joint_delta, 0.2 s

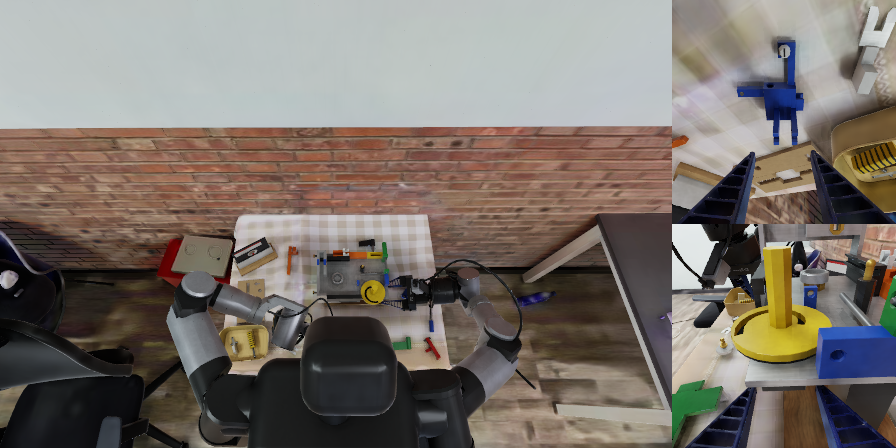R joints -39 -56 59 -52 -161 81 143, 333 -169 131, -1 98 -18, 100 1 -1, 51. L joints -80 52 -98 -133 50 86 97, 264 178 86, 22 18 -96, -88 46 -12, 47. Camera 25 -4 1296, 45 0 -89, -1 -100 0

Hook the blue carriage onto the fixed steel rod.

R500500500500500500500499 L517501487530484469520499
